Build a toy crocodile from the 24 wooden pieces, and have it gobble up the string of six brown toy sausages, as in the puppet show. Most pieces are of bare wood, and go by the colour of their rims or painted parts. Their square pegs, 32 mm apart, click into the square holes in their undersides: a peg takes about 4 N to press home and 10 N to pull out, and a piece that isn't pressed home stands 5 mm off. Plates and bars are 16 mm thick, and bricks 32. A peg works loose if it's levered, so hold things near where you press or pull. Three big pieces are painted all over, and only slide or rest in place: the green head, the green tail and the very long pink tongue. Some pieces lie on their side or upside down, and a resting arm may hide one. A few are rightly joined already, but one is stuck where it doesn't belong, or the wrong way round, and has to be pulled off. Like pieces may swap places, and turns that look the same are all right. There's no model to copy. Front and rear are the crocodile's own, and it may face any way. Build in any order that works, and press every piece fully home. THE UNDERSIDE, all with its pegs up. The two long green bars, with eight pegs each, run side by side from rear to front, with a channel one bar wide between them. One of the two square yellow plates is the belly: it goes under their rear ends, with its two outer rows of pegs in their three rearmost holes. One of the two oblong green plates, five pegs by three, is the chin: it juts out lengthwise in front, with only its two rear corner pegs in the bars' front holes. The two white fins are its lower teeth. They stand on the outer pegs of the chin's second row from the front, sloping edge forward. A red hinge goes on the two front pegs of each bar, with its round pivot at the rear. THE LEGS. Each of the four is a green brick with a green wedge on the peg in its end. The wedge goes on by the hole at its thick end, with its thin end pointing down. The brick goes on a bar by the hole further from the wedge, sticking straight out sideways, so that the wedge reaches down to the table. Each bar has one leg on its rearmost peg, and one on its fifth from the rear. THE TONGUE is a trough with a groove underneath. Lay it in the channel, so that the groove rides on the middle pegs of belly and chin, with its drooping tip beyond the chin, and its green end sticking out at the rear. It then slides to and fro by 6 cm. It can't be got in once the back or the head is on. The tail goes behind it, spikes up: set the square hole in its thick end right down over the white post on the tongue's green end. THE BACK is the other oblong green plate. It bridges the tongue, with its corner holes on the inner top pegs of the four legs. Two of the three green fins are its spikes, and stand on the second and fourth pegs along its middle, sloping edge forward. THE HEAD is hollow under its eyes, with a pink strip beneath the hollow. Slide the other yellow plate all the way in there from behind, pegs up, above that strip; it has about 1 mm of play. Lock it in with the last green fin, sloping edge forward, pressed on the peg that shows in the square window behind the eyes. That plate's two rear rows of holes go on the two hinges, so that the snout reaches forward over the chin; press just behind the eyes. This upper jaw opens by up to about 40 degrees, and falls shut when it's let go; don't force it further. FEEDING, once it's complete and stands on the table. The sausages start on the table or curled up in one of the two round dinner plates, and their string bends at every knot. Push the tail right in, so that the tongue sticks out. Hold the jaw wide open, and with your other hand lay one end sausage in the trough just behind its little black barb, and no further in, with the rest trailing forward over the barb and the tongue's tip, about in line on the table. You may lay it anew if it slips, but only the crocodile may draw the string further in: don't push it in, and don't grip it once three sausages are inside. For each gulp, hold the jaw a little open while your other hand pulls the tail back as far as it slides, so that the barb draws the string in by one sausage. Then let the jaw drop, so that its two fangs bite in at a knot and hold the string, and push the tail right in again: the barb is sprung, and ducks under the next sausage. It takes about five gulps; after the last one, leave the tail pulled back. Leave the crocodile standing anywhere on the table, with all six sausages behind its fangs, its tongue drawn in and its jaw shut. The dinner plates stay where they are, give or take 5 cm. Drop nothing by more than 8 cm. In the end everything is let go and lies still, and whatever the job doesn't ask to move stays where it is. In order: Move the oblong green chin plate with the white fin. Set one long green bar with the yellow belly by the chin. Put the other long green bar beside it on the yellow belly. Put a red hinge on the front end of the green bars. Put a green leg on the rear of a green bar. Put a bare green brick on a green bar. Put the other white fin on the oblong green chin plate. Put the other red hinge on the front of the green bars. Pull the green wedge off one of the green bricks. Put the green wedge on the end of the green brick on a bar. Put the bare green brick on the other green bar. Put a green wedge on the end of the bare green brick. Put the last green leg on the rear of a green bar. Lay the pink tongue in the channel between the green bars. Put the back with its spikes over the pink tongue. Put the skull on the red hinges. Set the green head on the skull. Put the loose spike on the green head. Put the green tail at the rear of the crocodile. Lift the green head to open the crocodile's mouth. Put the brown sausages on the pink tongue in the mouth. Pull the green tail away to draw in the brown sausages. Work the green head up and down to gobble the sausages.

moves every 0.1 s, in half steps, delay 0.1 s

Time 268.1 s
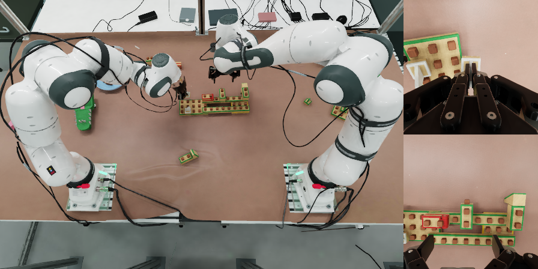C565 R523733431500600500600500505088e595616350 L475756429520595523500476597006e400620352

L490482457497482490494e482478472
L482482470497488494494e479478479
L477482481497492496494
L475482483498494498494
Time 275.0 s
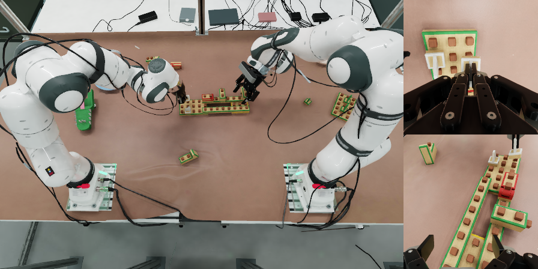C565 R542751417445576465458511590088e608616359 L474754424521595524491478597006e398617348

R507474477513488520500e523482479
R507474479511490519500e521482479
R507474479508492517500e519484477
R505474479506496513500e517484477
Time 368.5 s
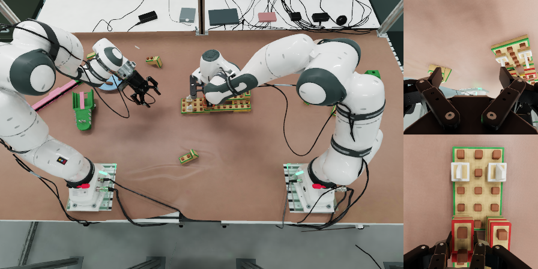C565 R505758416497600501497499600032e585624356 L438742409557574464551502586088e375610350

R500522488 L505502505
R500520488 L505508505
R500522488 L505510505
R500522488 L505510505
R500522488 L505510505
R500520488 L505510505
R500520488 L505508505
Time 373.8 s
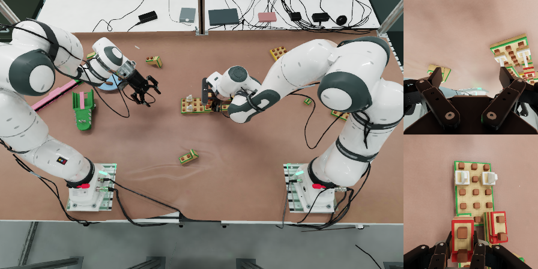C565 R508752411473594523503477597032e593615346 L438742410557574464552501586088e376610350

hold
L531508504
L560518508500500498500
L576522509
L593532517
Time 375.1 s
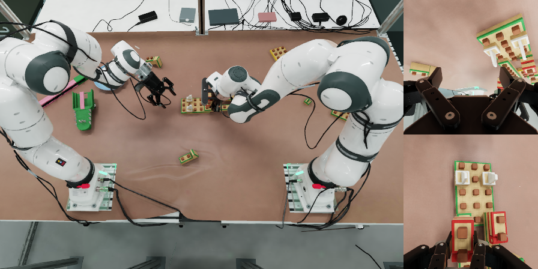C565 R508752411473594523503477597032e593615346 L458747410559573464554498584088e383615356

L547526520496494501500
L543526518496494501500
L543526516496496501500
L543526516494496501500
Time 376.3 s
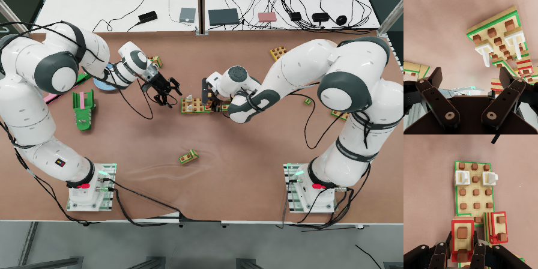C565 R508752411473594523503477597032e593615346 L466750412560572464552499585088e387618360

L507510507
L501502504
L496496501
L496492499
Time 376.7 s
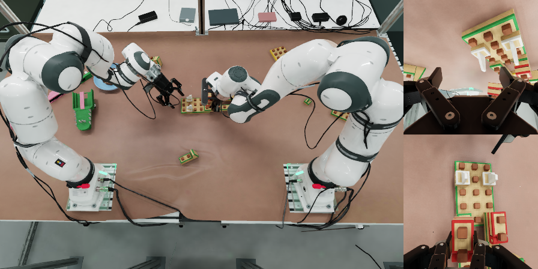C565 R508752411473594523503477597032e593615346 L467752413560572464552500585088e388620362

L495492497
L493492497
L493492497
L495492497
L495492497
L495492495
L495494495
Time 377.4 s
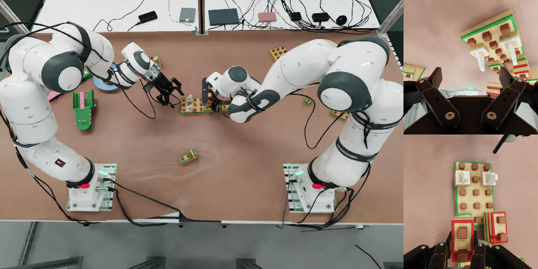C565 R508752411473594523503477597032e593615346 L467751414560572464552500586088e388620362

L495496493
L495500493
L497500492
L497500494
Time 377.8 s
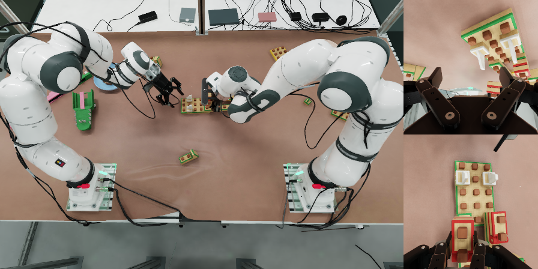C565 R508752411473594523503477597032e593615346 L467751413560572464552500586088e388619361

hold
hold
hold
hold
R503512504499498508490 L504504501500500500460
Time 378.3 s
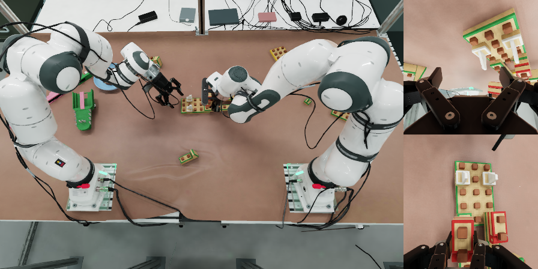C565 R508752411473594523503477597032e594615346 L466751413560572464552500586088e388619361

R507526505498498514490 L506506501500500500460
R509534505500496512490 L508510501500500500460
R507540507499498508490 L510512501500500500460
R499536506 L510516503500500500460
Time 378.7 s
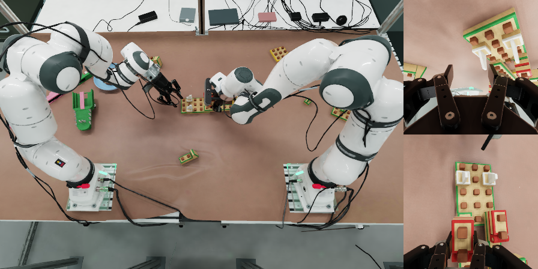C565 R510753411468592522503478597032e595615348 L467751413560572464552500586046e388619361

R488528504 L513518504500500500460
R484522502 L513522504500500500468
R484518502 L513524506500500500482
R484516504 L519538503500500502494
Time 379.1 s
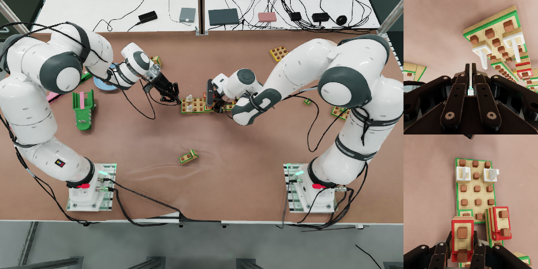C565 R510755411467592522503478598032e594616349 L467751412560572464552500585000e388619361

R487516506 L524552501
R489514508 L528564500
R491508507 L532570499
R493504505 L529560504
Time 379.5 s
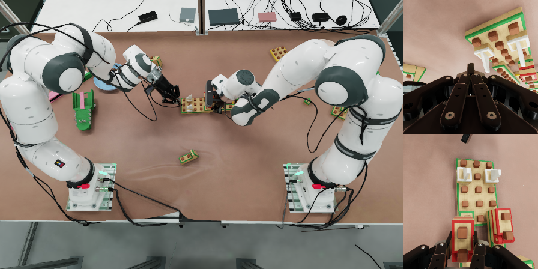C565 R509757411467592521503478598032e593617350 L469755410559572463551502586000e390621362

R496498503 L524550511
R500496500 L521540517
R504496497 L519536522
R504496497 L519536520
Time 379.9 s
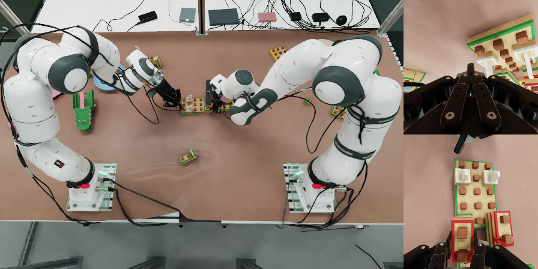C565 R508757412466592522503478598032e593618351 L469759409559572463551502586000e392623364

R504496497 L515542518
R504496497 L512544516
R504496497 L510546517504502499500
R504496497 L510544517
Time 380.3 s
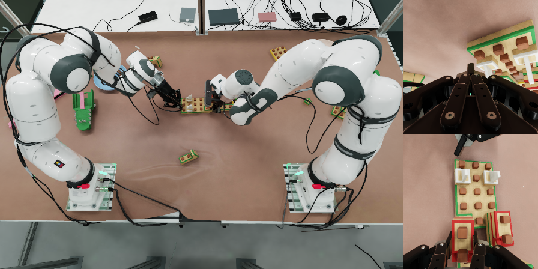C565 R508757412466592522503478598032e593618351 L469762409558572463551502586000e392624365

R504496497 L510542517504502501500
R504496497 L510542517
R504496497 L510538517
R504496497 L512534514
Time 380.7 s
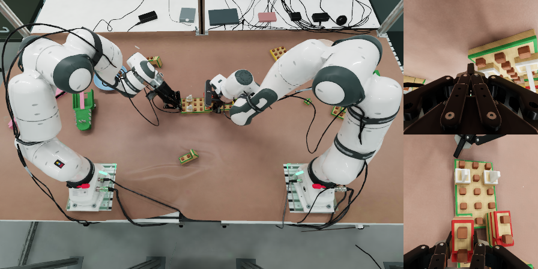C565 R508757412466592522503478598032e593618351 L468764409558573463551503586000e393625366

R504496497 L514530516
R504496497 L516526516
R504498497 L516524516
R505498495 L516524516
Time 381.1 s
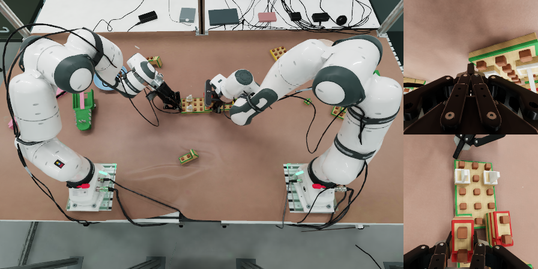C565 R508757412466592522503478598032e593617351 L468765409557573463552502586000e393625366

R505500495 L514524514
R504500497 L512520510
L510518511
L507516509
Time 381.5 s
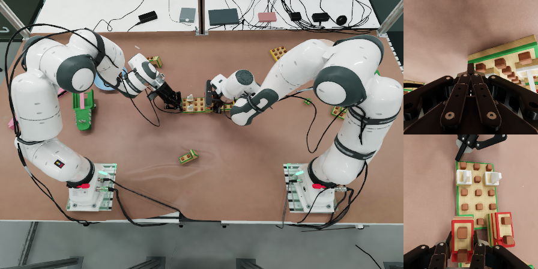C565 R509757411466592522503478598032e593617351 L469766410557573463553501585000e394626367

L507512509
L505510507
L503510506
L501510504
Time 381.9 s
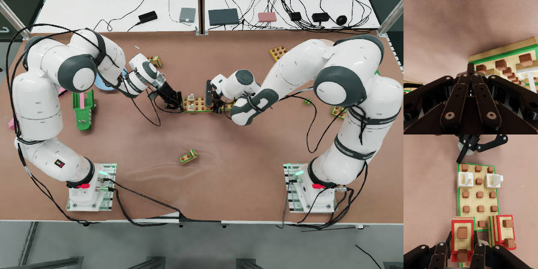C565 R509757411466592522503478598032e593617351 L470767410558573464553501585000e394627368

L500510502
L500510502
R502506502 L500510502
R505510503 L500510502
R507514505 L500510502
R509518507 L500510502
R512520510502502502490 L500510502
R512522512 L500510502
R506520511 L500510502
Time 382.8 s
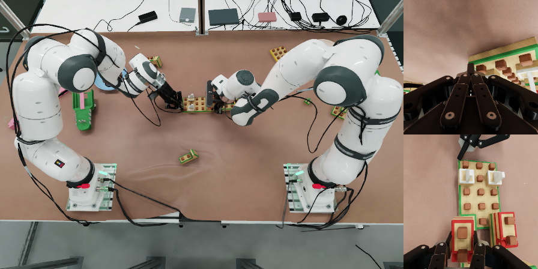C565 R511758412468592521504479598032e593617351 L470767411558573464553501585000e394627368

R499516508 L500510502
R491516509 L498510502
R486516514 L498510502
R480516519 L498510502
R477516523 L498510502
R471516526 L498510502
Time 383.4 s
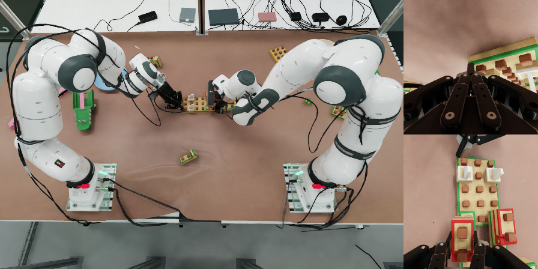C565 R511758412467592522504478598032e593617351 L470767411558573464553501585000e394627368

R470518529 L498510502
R470520529 L498510502
R470520529 L498510502
R475522526 L498510502
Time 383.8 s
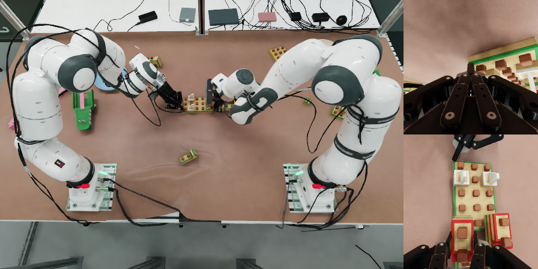C565 R509757414467592522504478597032e592618352 L470767411558573464553501585000e394627368

R479520521 L498510502
R478518519 L498510502
R478518519487496496490 L498510500
R480518519474494490490 L498510500
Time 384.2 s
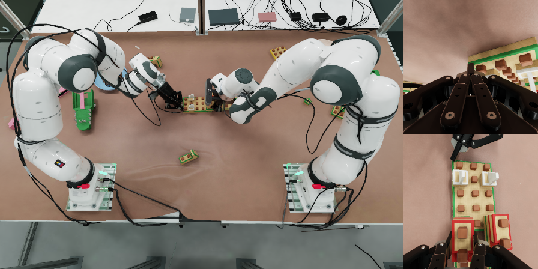C565 R509758415468592521503479598032e593618353 L470767411558573464553501585000e394627368

R480516519462494487490 L498510500
R480518519456494486490 L498510500
R480520519469496484490 L498510500
R476526518481498482490 L498510500
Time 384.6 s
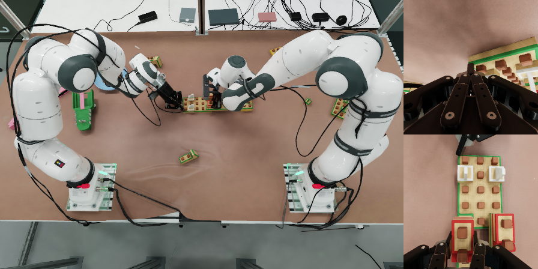C565 R510757415478597502499497600032e596619357 L470767411558573464553501585000e394627368

R475530512491500479490 L498510500
R479532507497500476490 L498510500
R484528514501502482490 L498510500
R487524522504504487490 L498510500
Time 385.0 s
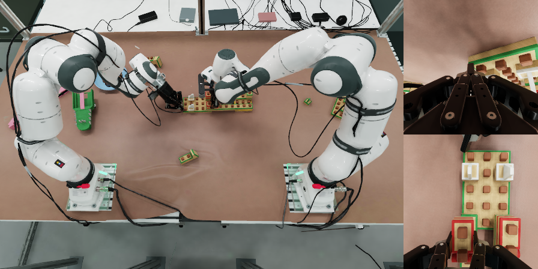C565 R508758413487599496497504600032e594621359 L470767411558573464553501585000e394627368

R492524527505504493490 L498510500
R496524531505504495490 L498510500
R498524531505504495490 L498510500
R498522529505504495490 L498510500
